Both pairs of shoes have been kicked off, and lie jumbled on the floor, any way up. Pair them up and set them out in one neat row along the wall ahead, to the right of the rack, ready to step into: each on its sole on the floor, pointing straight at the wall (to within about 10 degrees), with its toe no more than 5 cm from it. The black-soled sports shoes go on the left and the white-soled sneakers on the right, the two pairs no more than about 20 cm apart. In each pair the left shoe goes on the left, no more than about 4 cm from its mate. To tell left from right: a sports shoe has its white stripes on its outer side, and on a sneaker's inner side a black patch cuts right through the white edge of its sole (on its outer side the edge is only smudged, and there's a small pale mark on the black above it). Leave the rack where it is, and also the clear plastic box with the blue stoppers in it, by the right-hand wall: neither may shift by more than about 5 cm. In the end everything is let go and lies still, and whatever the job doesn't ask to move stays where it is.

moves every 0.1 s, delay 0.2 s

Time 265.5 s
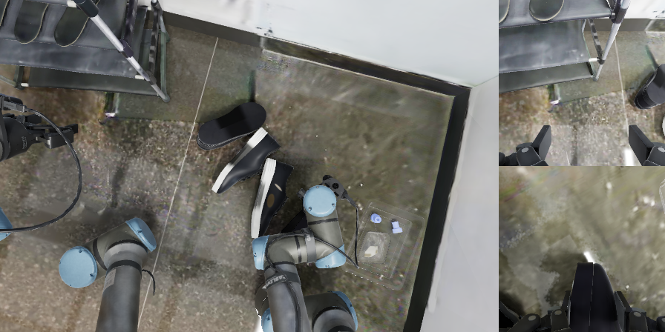C585 R556752238519598490568480429048 L389667290515588545597497474088

R509498509503499502460
R509499509503500502460
R513499512504500503490
R512499511503500503490
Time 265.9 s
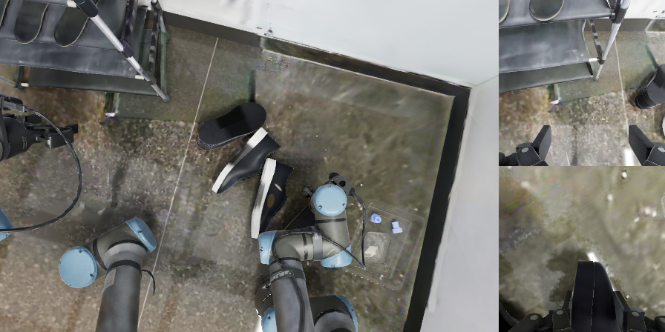C585 R559751241516598493569484429047 L389667290515588545597497474088

R512498511503499503490
R511498511503500502490
R512499512503500502490
R512499512503500503490
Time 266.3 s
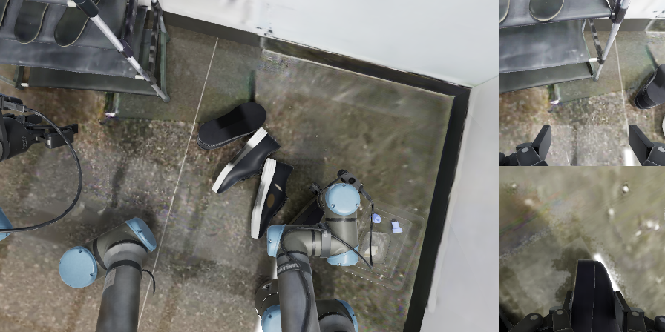C585 R564751244513599497569489429047 L389667290515588545597497474088

R512499512504499503490
R511499512504499503490
R511500512504500503490
R512499512503500503490
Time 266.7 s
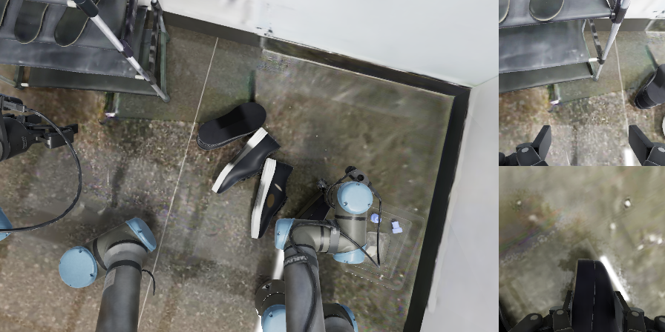C585 R568751248510600502570494429047 L389667290515588545597497474088

R508499508
R507499509502500502490
R508500511503500502490
R511499514504500503490
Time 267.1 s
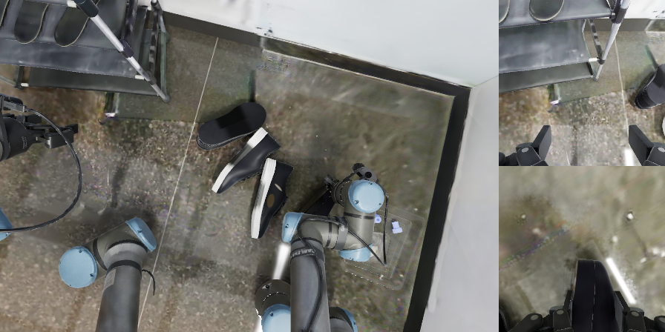C585 R572751252506600505570499429047 L389667290515588545597497474088

R511499514503499503490
R510499513503500503490
R510499513503500503490
R507499509503500502490
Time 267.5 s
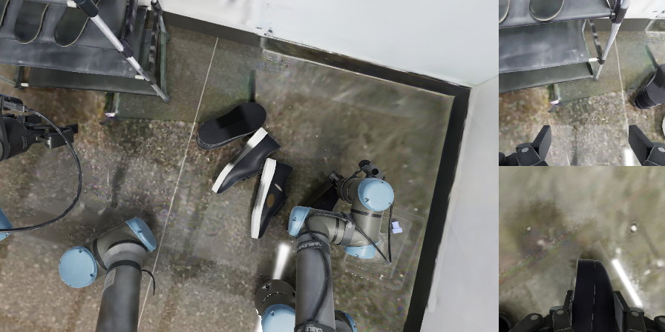C585 R575751256503600509570504429047 L389667290515588545597497474088

R507499510503499502490
R507500512503499502490
R509500515503500502490
R509499515503500502490
